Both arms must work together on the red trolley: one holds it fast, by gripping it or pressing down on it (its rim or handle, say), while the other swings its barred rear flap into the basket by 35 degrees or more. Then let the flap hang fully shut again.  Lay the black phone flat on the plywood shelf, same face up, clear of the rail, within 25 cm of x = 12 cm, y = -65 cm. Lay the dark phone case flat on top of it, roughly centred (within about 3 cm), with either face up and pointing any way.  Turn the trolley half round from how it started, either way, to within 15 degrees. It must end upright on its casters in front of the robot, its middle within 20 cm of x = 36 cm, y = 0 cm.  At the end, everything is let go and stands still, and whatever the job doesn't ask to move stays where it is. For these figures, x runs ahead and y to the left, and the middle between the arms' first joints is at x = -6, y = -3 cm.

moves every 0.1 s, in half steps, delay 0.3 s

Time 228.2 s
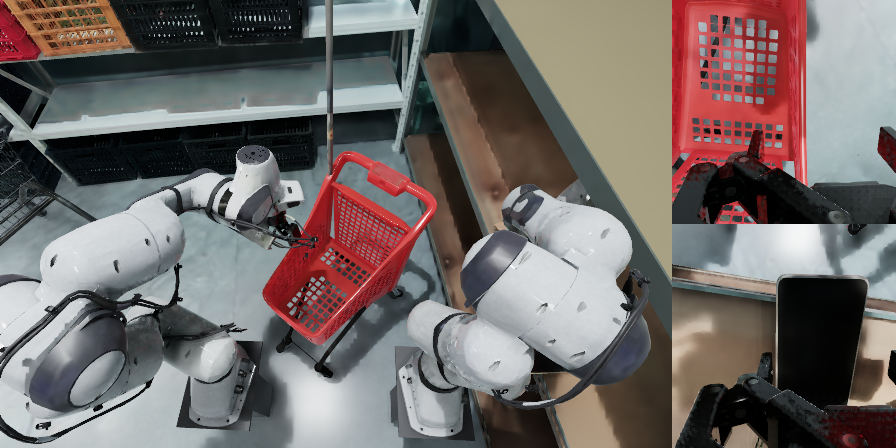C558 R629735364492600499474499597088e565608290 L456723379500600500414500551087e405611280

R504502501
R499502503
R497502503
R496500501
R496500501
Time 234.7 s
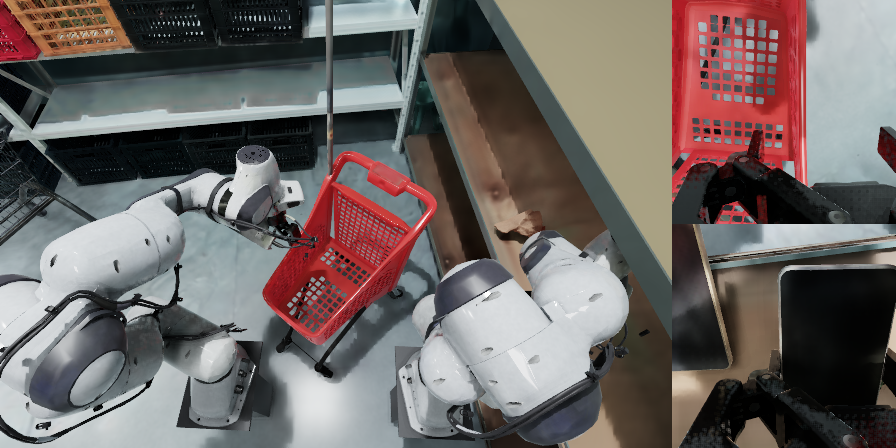C558 R643736331506600498500502600075e551611278 L456723379500600500414500551087e405611280

R513528489
R512522492500502500490
R507516495
R506514498
R504518501
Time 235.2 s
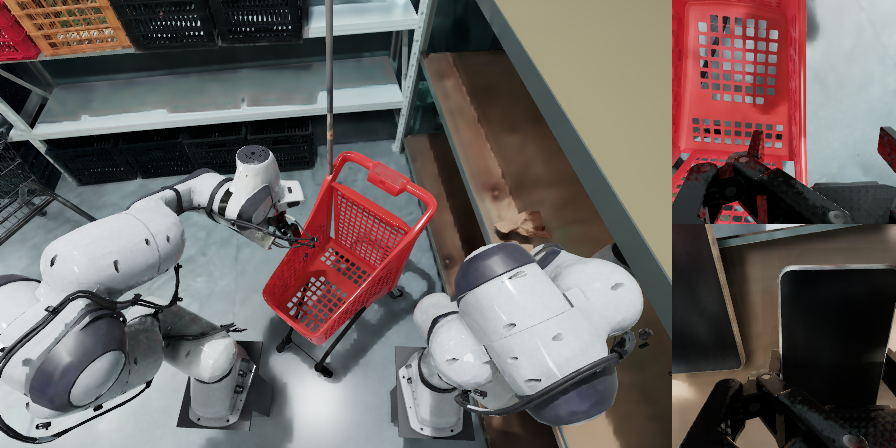C558 R647743326507600498503502600075e557609282 L456723379500600500414500551087e405611280

R504518499
R502512499
R502510499
R503510501
R502510499
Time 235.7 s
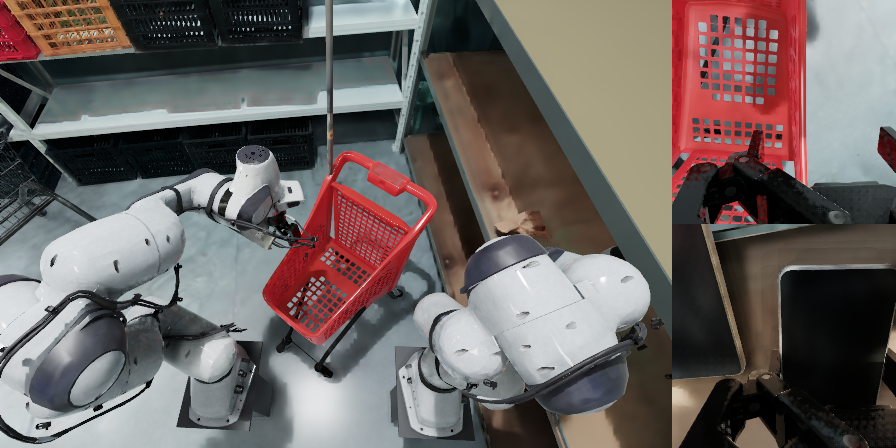C558 R648746326507600498504502600075e561609285 L456723379500600500414500551087e405611280

R500506500
hold
hold
R500500500501500497514
R500500500501500497513
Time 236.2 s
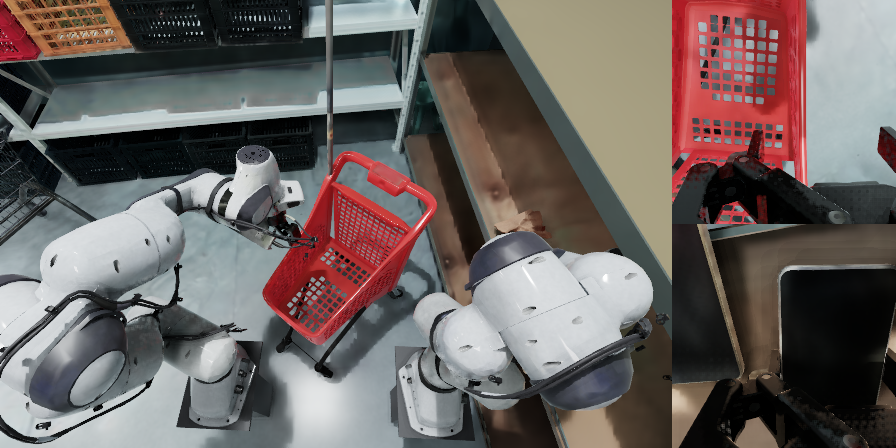C558 R648748326507600498504502600075e562608286 L456723379500600500414500551087e405611280

R500502500502500499513
R500502500500500500507
hold
hold
hold
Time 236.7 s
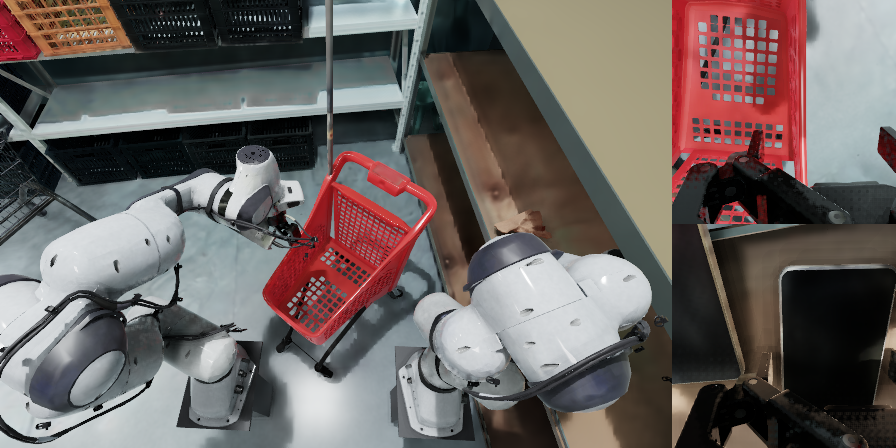C558 R648747325508600499504501600088e561609285 L456723379500600500414500551087e405611280

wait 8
R497484499
R496468499
R488454485499498504500
R482454472500498506500
R475466452501496510500
R469474441502494512500
R474486456501496510500
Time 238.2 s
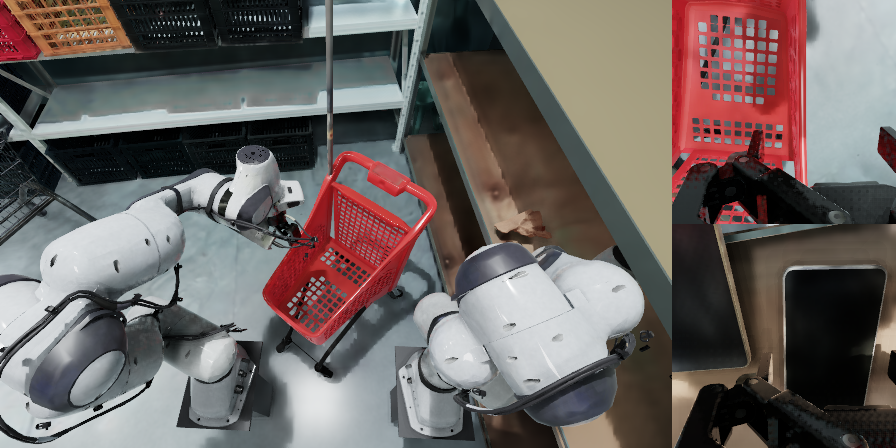C558 R646740323506600498503502600088e555610280 L456723379500600500414500551087e405611280

R477488457501496508500
R475494453499494509500
R474492443501496510500
R484492467
R486496477501496504500
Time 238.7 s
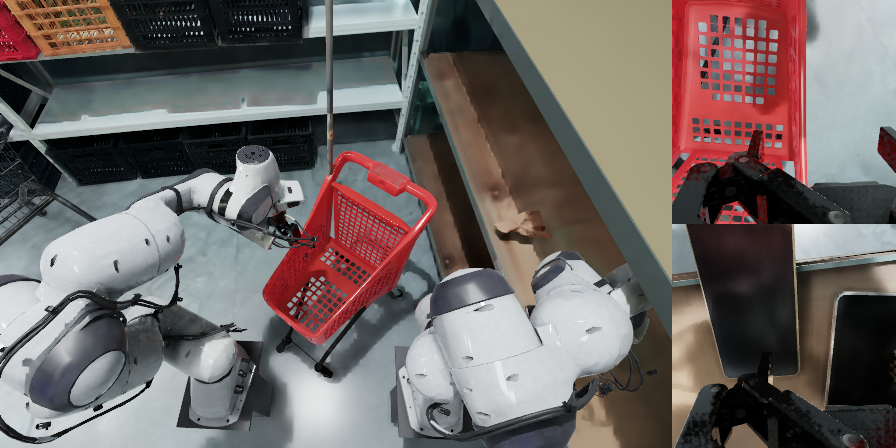C558 R640736311497600498499502600088e545613273 L456723379500600500414500551087e405611280

R488498477499496504500
R486494471500498506500
R488494477
R490496484501498504500
R491498486e490508484
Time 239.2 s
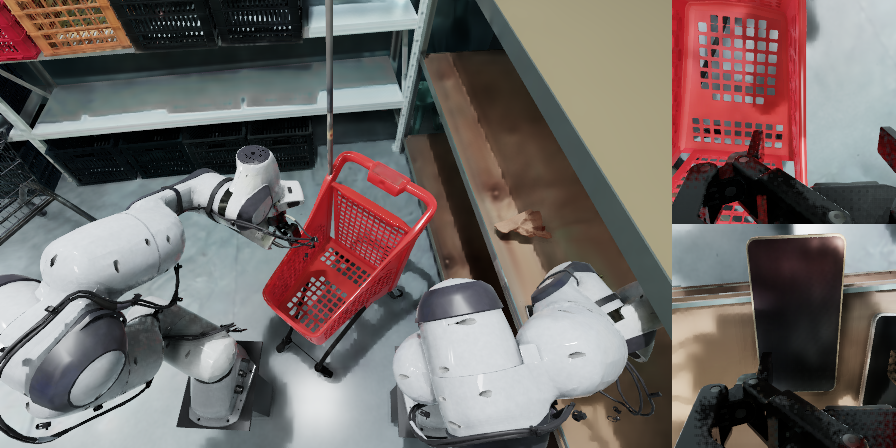C558 R637735304493600499497501600088e540615270 L456723379500600500414500551087e405611280

R493498486e492508484
R494496487501498502500
R492498488
R492498490501498502500
R495498493
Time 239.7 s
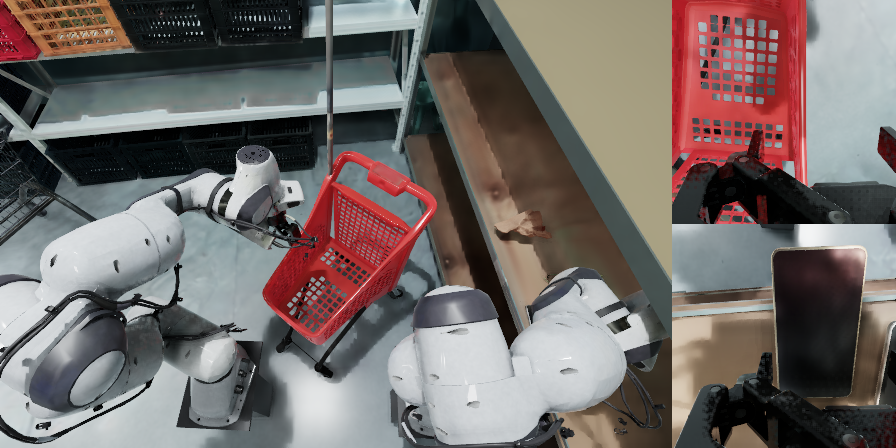C558 R635734300491600499496501600088e538616269 L456723379500600500414500551087e405611280

R496498495
hold
hold
hold
hold
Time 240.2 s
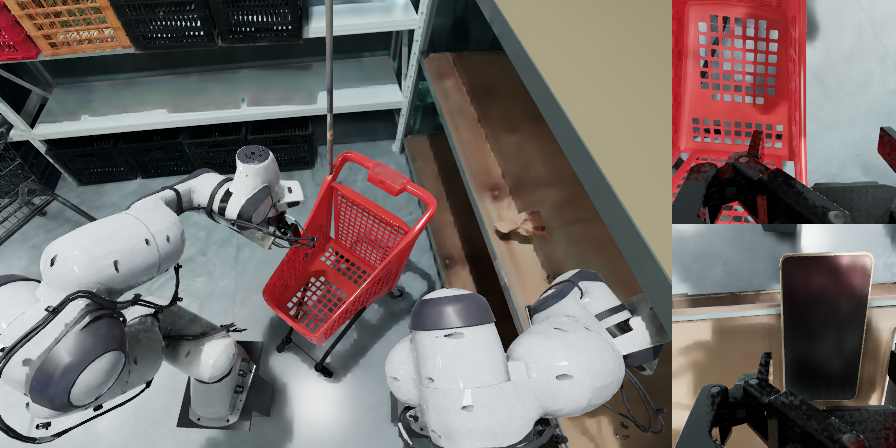C558 R635734299490600499496501600088e537617268 L456723379500600500414500551087e405611280

hold
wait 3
R494514502
R491528503502498499500
R491536503
R496532501
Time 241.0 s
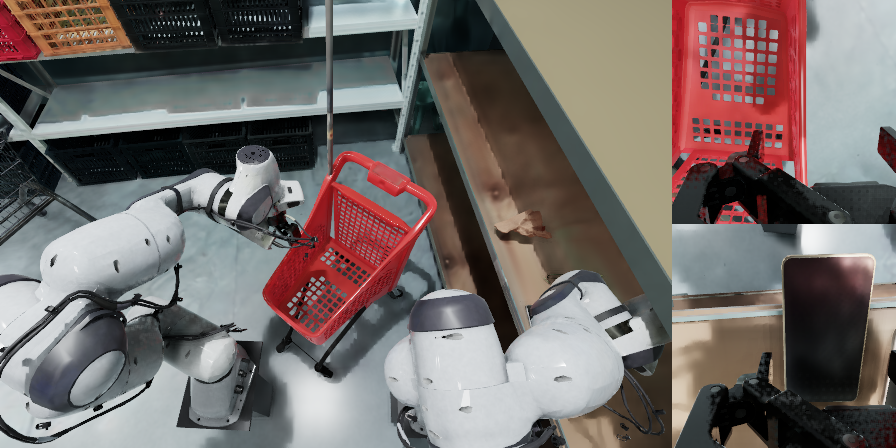C558 R634734299490599499495500600088e537617268 L456723379500600500414500551087e405611280

R498524501
R501514502
R500512500
R500512500
R500518500
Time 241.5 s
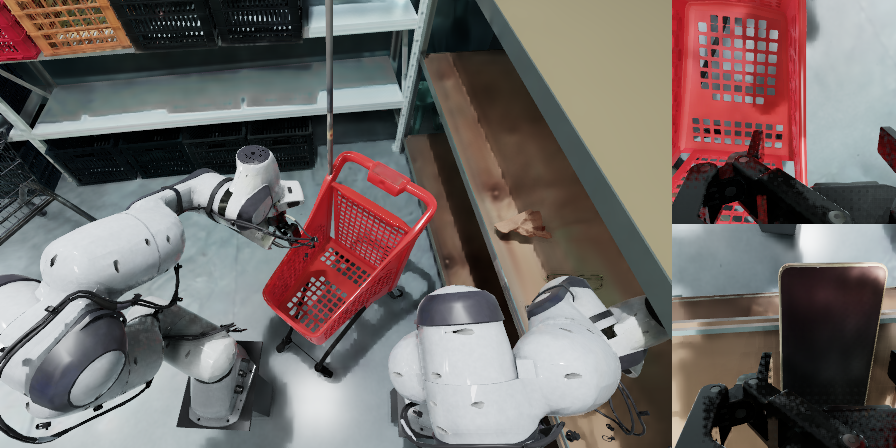C558 R632741299490600500494499600088e539616269 L456723379500600500414500551087e405611280

R500516500
R502514499e514498493
R500512500e512498492
R501508504
R501504504
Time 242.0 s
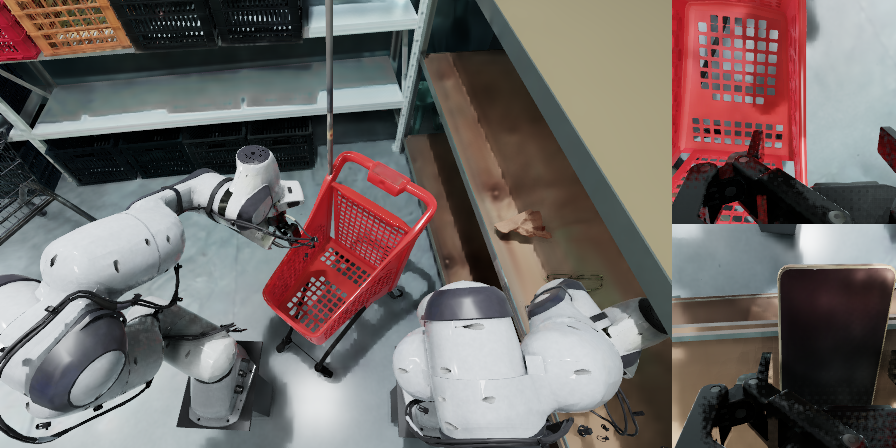C558 R632744299490600500494499600088e541615270 L456723379500600500414500551087e405611280

hold
hold
hold
R503500501500500500460
R503500501500500500460
R501500502500500500460
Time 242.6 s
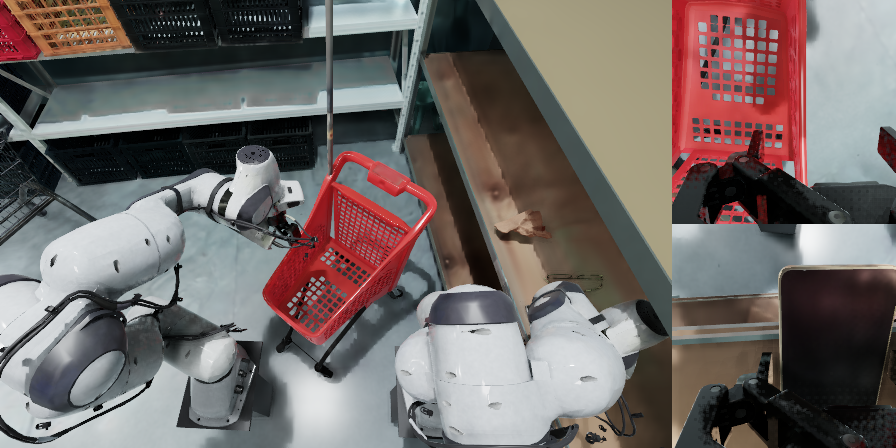C558 R632745299490600500494499600088e542615269 L456723379500600500414500551087e405611280

R500500500501500502460
R500500500501500502460
R500500500500500500460
hold
hold
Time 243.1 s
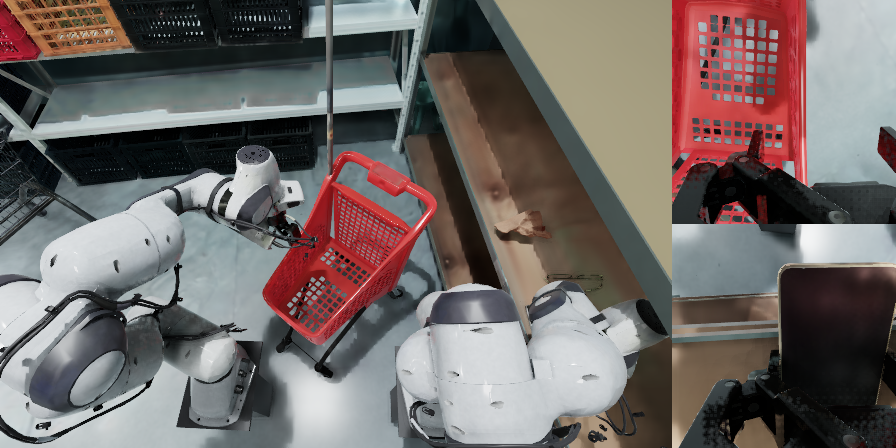C558 R632745299490599500494499600076e542615269 L456723379500600500414500551087e405611280

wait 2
R500492500
R502482499
R502472499
R503466497
R502474499
R502480499
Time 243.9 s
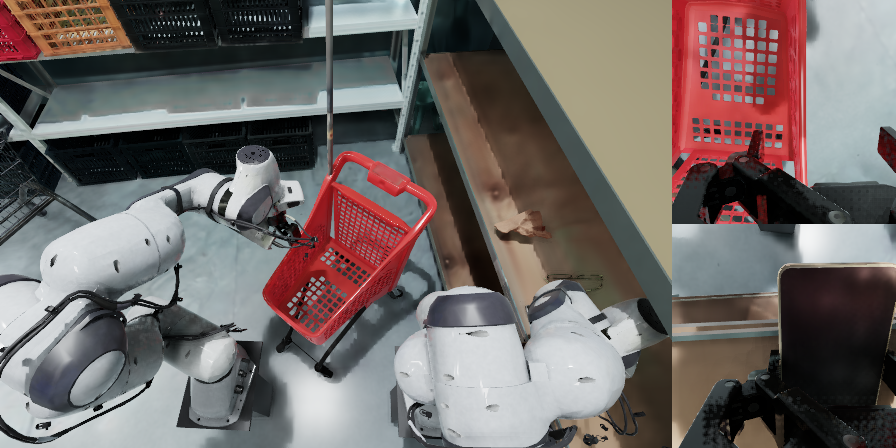C558 R632744299491600500494499600076e541616268 L456723379500600500414500551087e405611280

R503490501
R503494501
hold
hold
hold
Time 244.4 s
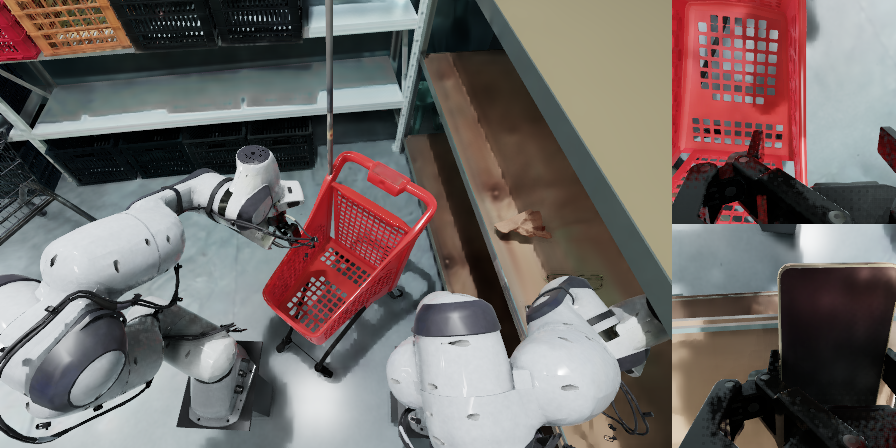C558 R632739299491600500494500600076e538617267 L456723379500600500414500551087e405611280

R512500521501502497490
R525500542500504494490
R536504562499506492490
R539506565499506492490
R532504550499504492490
R530504549499504492490
R530502549499506492490
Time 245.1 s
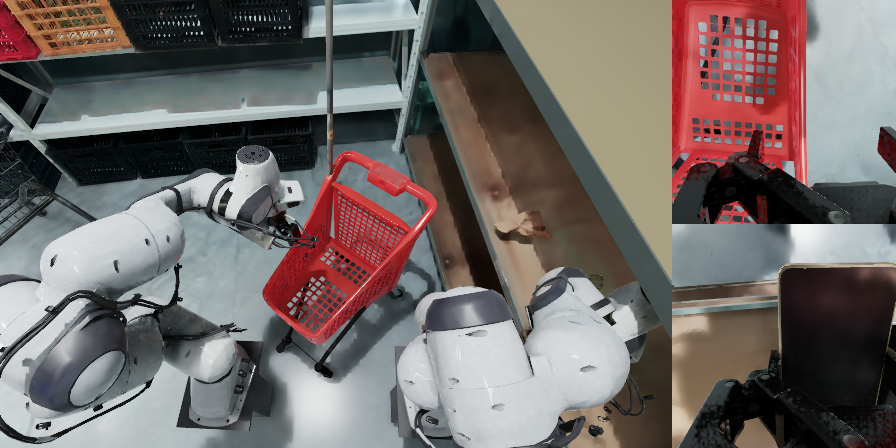C558 R638740310496600500498500600076e545614269 L456723379500600500414500551087e405611280

R532504550499506492490
R519504530
R514504523501502496490
R514504521
R515508526501502496490
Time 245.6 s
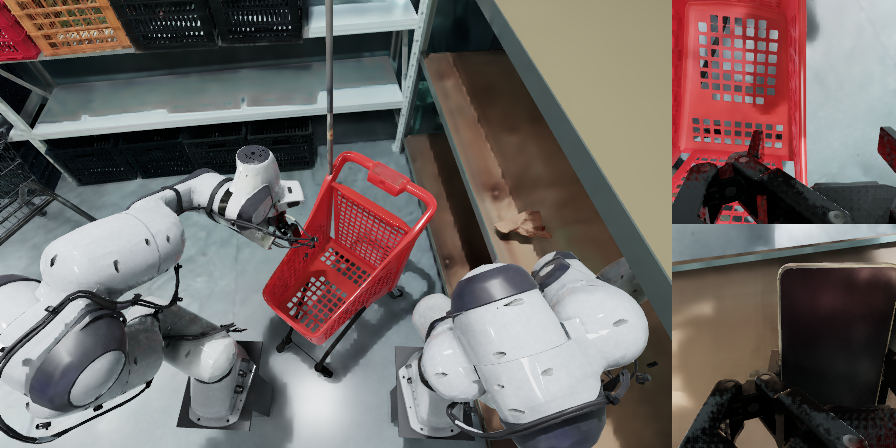C558 R645741320502600499501501600076e554611275 L456723379500600500414500551087e405611280

R512508521
R509502514
R505506507499502498490
R504510505
R504516505
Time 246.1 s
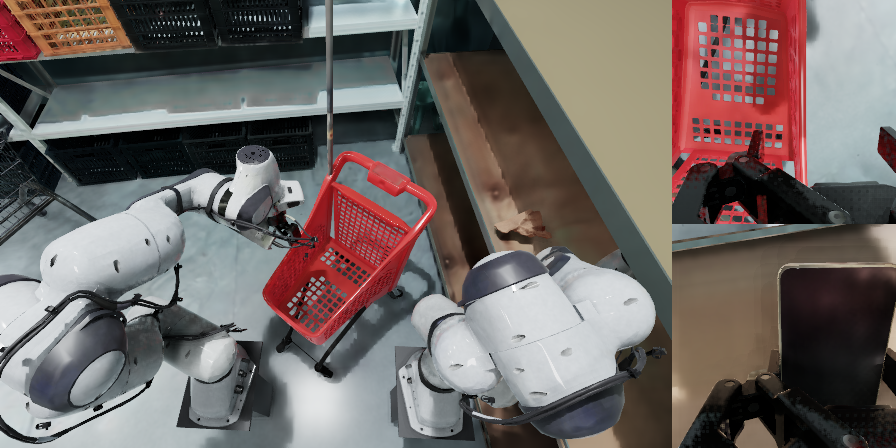C558 R647742325505600500502500600076e559610279 L456723379500600500414500551087e405611280

R503510503
R503508501
R503508501
R503508501
R503504501
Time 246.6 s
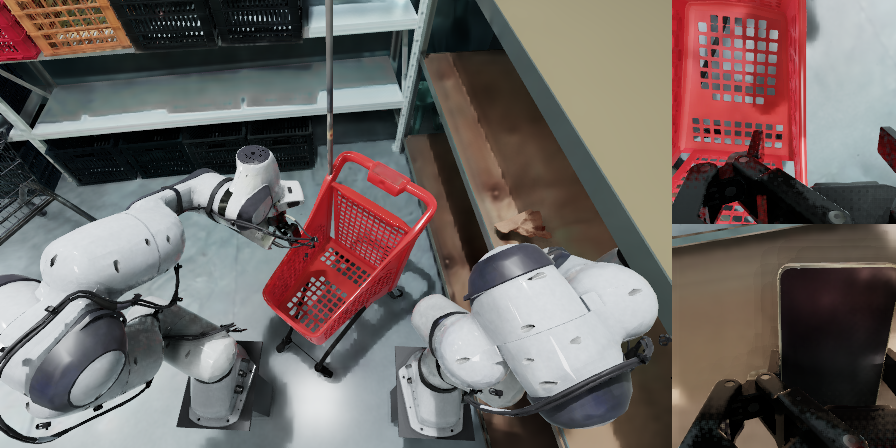C558 R648745326505600499503501600076e562609281 L456723379500600500414500551087e405611280

hold
hold
R501498502502500499514
R501498502502500499512
R500498500502500499512
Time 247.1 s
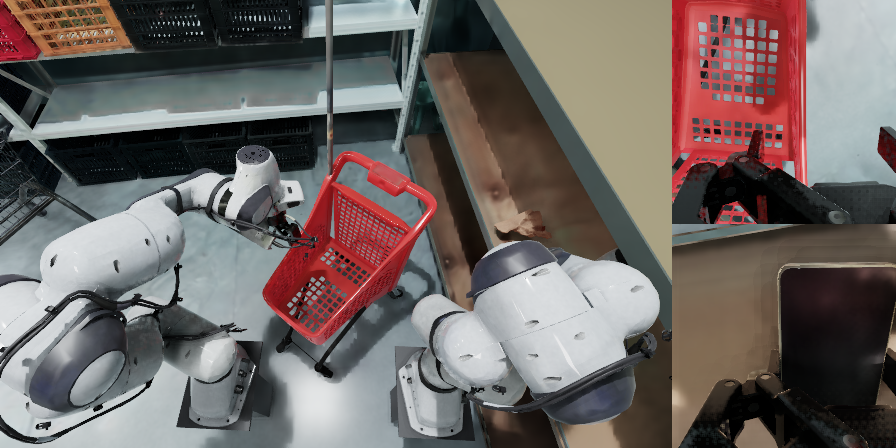C558 R648746326505600499503501600076e562609282 L456723379500600500414500551087e405611280

R499500498500500500506
hold
hold
hold
hold
